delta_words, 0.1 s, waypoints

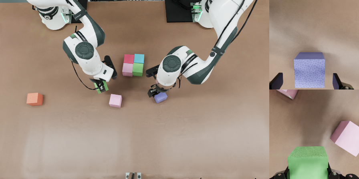R -199 924 353, -1 100 -1, 41 0 -91, 59. L 132 956 314, 1 100 1, 91 -1 40, 89. Camera 1034, -1 94 33, 100 1 0

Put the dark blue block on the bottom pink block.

R right 36 up 20 away 74 cw 9 tipright 1 close 40 L up 3 away 1 tipaway 0 open 1
